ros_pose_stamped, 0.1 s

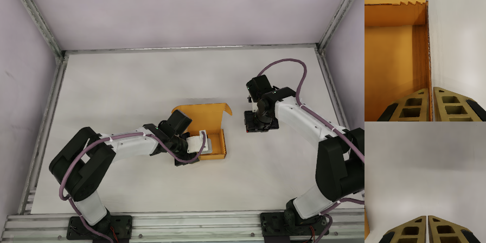R 303 -213 83, 19 1 -98, 4 -100 0, 0. L 221 -10 38, 1 -59 -81, -100 -4 2, 2. Camera -141 21 943, 49 2 -87, -1 -100 -3
right_pose: {position: {x: 0.3034, y: -0.2129, z: 0.0829}, orientation: {x: -0.995, y: -0.018, z: -0.095, w: 0.003}}
right_gripper: {position: 0.0000}
left_pose: {position: {x: 0.2208, y: -0.0098, z: 0.0380}, orientation: {x: 0.688, y: -0.656, z: 0.215, w: 0.221}}
left_gripper: {position: 0.0018}

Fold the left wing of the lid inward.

right_pose: {position: {x: 0.3072, y: -0.2113, z: 0.0829}, orientation: {x: -0.996, y: -0.019, z: -0.092, w: 0.004}}
left_pose: {position: {x: 0.2204, y: -0.0094, z: 0.0376}, orientation: {x: 0.689, y: -0.656, z: 0.216, w: 0.220}}
left_gripper: {position: 0.0000}
